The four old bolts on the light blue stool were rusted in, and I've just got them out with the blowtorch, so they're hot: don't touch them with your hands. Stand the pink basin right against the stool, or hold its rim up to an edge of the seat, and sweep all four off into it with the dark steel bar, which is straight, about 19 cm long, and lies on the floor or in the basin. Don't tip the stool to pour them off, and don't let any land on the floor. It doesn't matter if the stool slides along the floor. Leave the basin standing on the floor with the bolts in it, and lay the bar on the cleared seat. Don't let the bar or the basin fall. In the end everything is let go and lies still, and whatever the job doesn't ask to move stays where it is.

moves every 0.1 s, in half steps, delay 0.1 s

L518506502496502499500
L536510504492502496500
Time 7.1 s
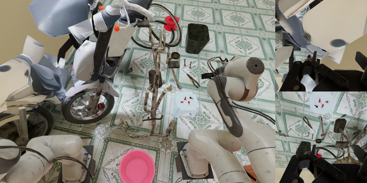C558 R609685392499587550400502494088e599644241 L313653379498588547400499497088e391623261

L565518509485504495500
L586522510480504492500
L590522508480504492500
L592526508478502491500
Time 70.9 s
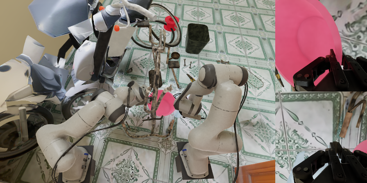C558 R603817383497600491403499523012e603647366 L533831421549587495413549499015e460696350

R464518494499418509490
R487516494501382510490
R508516493502368512490
R530490502503408508490
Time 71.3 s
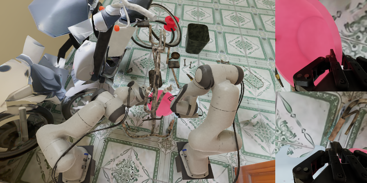C558 R595817383496599490401495487012e599646366 L532831421548588495412548499015e461695350

R544464510501452502490
R542458511500482500490
R555460518499500498490
R568466525497510497490
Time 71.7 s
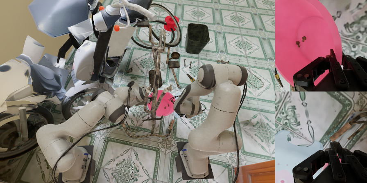C558 R600813385497600492408494462012e601644363 L532831421548588495412548499015e461695350

R567478521497512497490
R577490526494518496490
R580498535494522496490
R567504533494518496490
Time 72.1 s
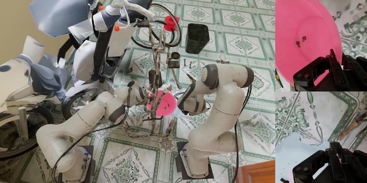C558 R610810388499600492405497470012e604641360 L532831421548588494412548499015e461695350

R574510540494522496490
R576518541494526496490
R566522536494524496490
R563528533494522496490
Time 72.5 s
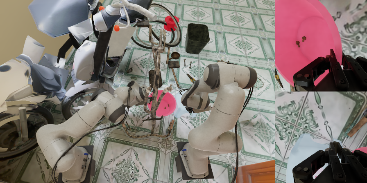C558 R619809392500600491402498478012e606641360 L532831421548588494412548499015e461695350

R557534529494520496490
R542550521495516498490
R527564516495510498490
R516566509496506499490
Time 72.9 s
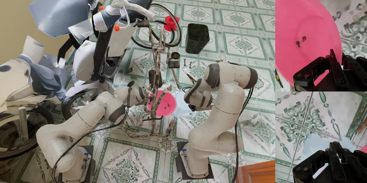C558 R625810395501600491401500486012e608643362 L532831421548588494412548499015e461695350

R509562507496506499490
R493550505496506499490
R477538502497506499490
R454528495497506499490
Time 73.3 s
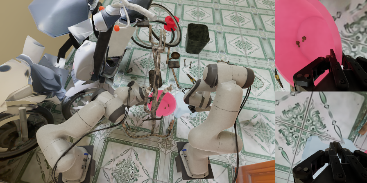C558 R625816394501599488401499487012e608647366 L532831421548588494412548499015e461695350

R437524489497506497490
R427522481495506498490
R430520476495506498490
R443518478497506497490
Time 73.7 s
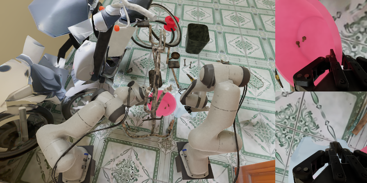C558 R617817394500599487401499489012e604647366 L532831421548588494412548499015e461695350

R468516482498460505490
R490516489500412511490
R504514492499378515490
R511512496500366519490
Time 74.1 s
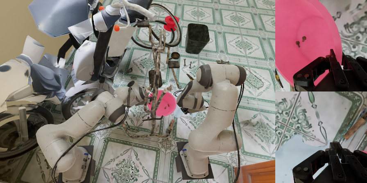C558 R610817391501599485409495459012e602647366 L532831421548588494412548499015e461695350

R512502498499402515490
R508492499501442510490
R504484501501472504490
R501480502501484502490
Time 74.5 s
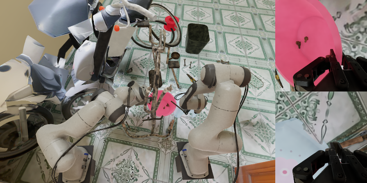C558 R611817391501599485430490429012e606647366 L532831421548588494412548499015e461695350

R500476500501490502490
R501476496498492501490
R502476493498494501490
R504478492498494501490
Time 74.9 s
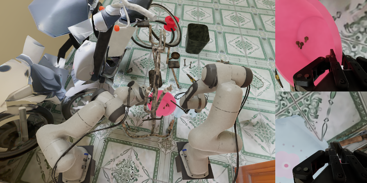C558 R611814392501599487433491427012e606645364 L532831421548588494412548499015e461695350

R503484490496494501490
R505490490496494501490
R505494490496496499490
R506498492496496499490
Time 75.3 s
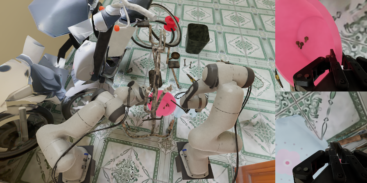C558 R611812392501599488433491426012e606643362 L532831421548588494412548499015e461695350

R506498492496496499490
R506498494496496499490
R507498495
R506498498
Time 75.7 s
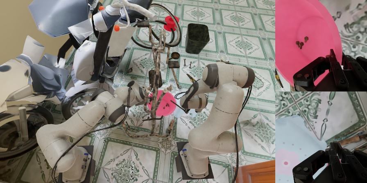C558 R611812391501599487434490426012e606643362 L532831421548588494412548499015e461695350

R504500501
hold
hold
hold
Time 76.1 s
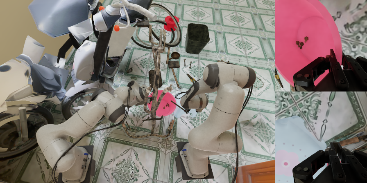C558 R611811391501599486434490425012e606642362 L532831421548588494412548499015e461695350

hold
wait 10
R511504502500506500490
R524504506499514498490
R545498512501526497490
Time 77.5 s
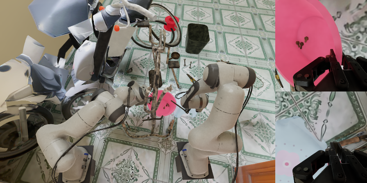C558 R612811391501599486433490426012e607642362 L532831421548588494412548499015e461695350

R561494516502536495490
R573494519502544495490
R577496519502548495490
R575498520501548496490
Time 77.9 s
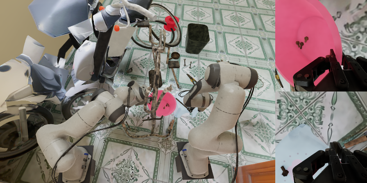C558 R622810394503599486420494440012e609642361 L532831421548588494412548499015e461695350

R573502521501548496490
R571506521501548496490
R571512521501550496490
R571520521501550496490
